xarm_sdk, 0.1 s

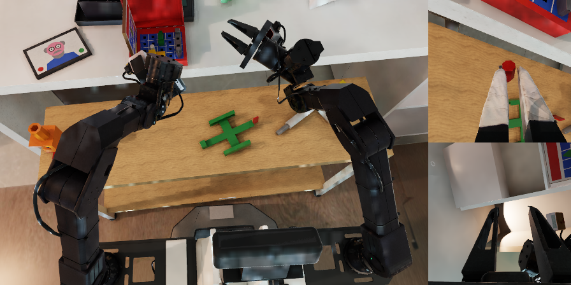R 515 -14 159, 52 82 25, -21 40 -89, 31. L 463 154 21, 74 -4 -68, 30 -88 38, 12. Camera 6 55 705, 38 -3 -93, -6 -100 0
right.set_servo_cartesian([515.3, -14.5, 158.5, -74.5, 22.5, -26.2])
right.set_gripper_position(264)
left.set_servo_cartesian([462.8, 153.9, 21.4, 150.7, -39.1, 38.3])
left.set_gripper_position(97)

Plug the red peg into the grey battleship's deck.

right.set_servo_cartesian([515.3, -14.5, 158.6, -74.4, 22.4, -26.2])
right.set_gripper_position(270)
left.set_servo_cartesian([479.5, 147.7, 45.5, 150.0, -48.0, 35.9])
left.set_gripper_position(0)
